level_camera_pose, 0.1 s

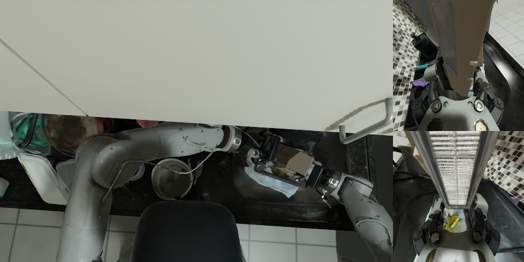R 294 1007 169, -88 3 47, 45 -24 86, 61. L 258 926 168, 94 30 -19, -28 30 -91, 61. Camera 1112, 0 97 25, 100 0 0
R574752292412503547545476586061 L564732292594530481472530409061

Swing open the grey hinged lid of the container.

R579753290414510550547477585057 L566729292591538481468531410021
